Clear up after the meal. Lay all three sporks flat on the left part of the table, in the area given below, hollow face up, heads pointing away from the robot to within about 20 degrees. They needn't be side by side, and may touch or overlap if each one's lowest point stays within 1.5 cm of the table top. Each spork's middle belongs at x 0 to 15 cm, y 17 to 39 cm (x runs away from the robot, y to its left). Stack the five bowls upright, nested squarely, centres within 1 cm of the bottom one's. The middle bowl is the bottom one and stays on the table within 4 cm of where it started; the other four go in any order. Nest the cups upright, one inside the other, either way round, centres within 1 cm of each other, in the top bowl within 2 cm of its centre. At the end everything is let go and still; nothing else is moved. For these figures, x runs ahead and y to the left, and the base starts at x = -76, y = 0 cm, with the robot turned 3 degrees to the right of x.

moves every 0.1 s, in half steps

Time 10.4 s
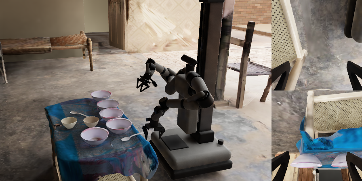C520 R505693783448583482529498404089e574688847 L527741678495600498596505527089e599655642

R499500497498504493500 L504482495499508504500
R500500494493508487500 L509466490498516508500
R498500493489514480490 L513444479495524515489
R497500491488516477490 L519440472497528516489e585420529
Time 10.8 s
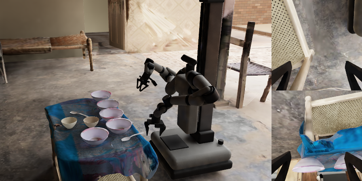C520 R504693782455587481522491403081e573687847 L529733678487599500599513512081e607648643

R498500493492510485495 L514460475497516510495e557440526
R500500494492510485494 L505452470496514513494
R499498491488514479494 L507440477498526518494
R497498495490510484500 L511456478498516512500
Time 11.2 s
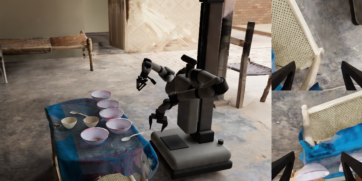C520 R503692781463590478513482403073e570685847 L532723674478598501598522496072e621637650

R498500493490510484494 L511458472498514512493
R497500491486514479494 L512446481502526515493
R498500493490510486500e490508499 L508454475498514512500
R500500494488508486493e492510500 L509454471498514512493
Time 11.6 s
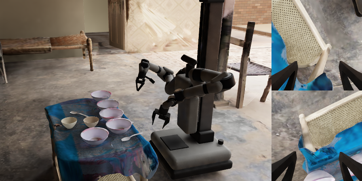C520 R503694779474593473502473404065e568685847 L534714671471596506594529482063e632632656

R499488489483512486493 L513446479503526516493
R496486492487510489500 L510456476500514513500
R496494492485508487493 L509456471501512511494e536508524
R497494489479510485493 L511450485507522513494e533512521
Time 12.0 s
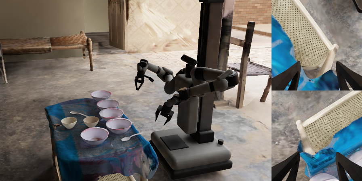C520 R502692778480592466492464407054e567686847 L538706668465593513588537470054e639631661

R497494489483508488500 L500442479502520515500
R499494491486506491493 L497450482500516513493
R499496491487506489493 L506468494506516508493
R499496491486506491500 L506472487506512508500
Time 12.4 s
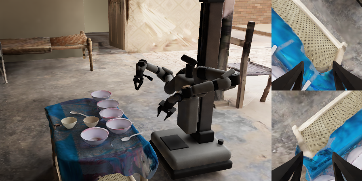C520 R501691777484590459486457411045e567686847 L538697666461590520580544458045e642631663

R498496493488506492500 L504472489504508508500
R500498494489504495500 L502478492505506506500
R499498496491504495500 L502482494505506506500
R502498494493502496500 L502486494503504505500
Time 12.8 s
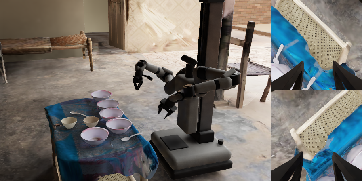C520 R501691776486589456482454413045e568687847 L539693665459588524576547455045e642631663

R499498496493502496500e498512499 L502486494503504503500
R499498496492502498500e498514499 L500486494503504503500
R502490494496502501500 L500486492503502503500
R502490494496502501500 L501488496503504503500
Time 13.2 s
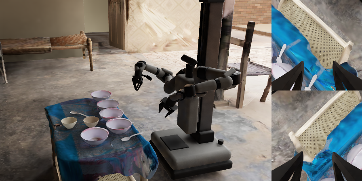C520 R500691776489587452479451415045e567688847 L540691664459587526573549453045e643631664

R501496496 L499492497
R503498497 L497498497
R503496497 L498498499
R503496497
